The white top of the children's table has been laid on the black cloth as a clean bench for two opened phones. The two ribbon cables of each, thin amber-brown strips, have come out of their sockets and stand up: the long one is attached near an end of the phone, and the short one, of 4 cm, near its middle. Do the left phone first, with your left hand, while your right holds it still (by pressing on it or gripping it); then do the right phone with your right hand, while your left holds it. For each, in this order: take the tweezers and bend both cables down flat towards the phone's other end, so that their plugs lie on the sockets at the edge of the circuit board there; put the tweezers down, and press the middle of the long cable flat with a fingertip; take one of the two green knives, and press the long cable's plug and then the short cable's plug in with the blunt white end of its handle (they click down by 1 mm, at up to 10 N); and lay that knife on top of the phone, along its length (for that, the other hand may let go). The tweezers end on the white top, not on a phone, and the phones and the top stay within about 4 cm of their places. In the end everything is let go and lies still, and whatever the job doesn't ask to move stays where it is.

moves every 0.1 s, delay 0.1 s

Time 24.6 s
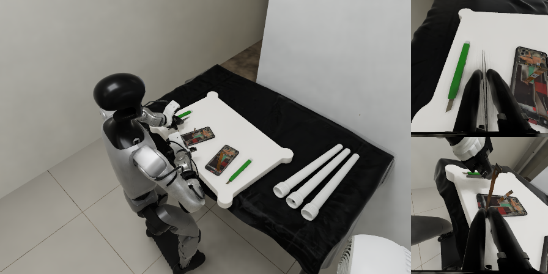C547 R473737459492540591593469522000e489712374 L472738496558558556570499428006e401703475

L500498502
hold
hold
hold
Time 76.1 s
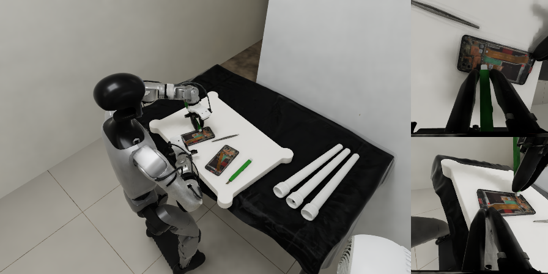C547 R474743461492538592593469520000e487714376 L493740482518595475422499438016e441685482

R502503498 L498512499
R502503498 L498513500
R501503498 L498511500
R501503498 L498511499
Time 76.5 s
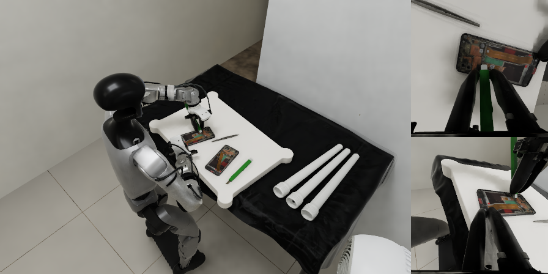C547 R474743461492538592593469520000e487714376 L494741482518595475422499438016e442686482

R501503498 L497510498
R501503498 L497510498
R501503498 L497506497
R501503498 L497503497
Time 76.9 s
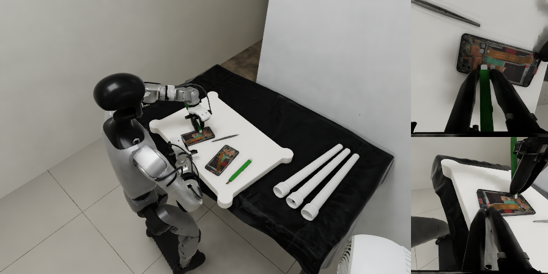C547 R474743461492538592593469520000e487714376 L494742482518595475421499438016e442686481

R502504498 L496498498
R502504498 L496493499
R501503498 L497488500
R501502499 L498487500
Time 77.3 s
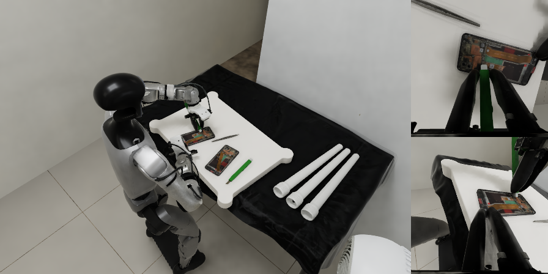C547 R474743461492538592593469520000e487714376 L493740483518595476422499438016e441685482

R501503498 L499487499
R501504498 L499487498
R501503498 L499487498
R501503498 L499488499
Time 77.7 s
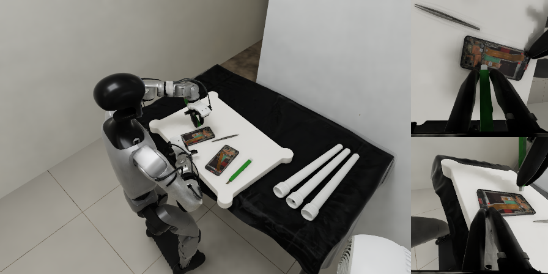C547 R474743461492538592593469520000e487714376 L493734483518596477422499438016e441682483

R501503498 L499493499
R501503498 L499497499
R501503498
R501503498
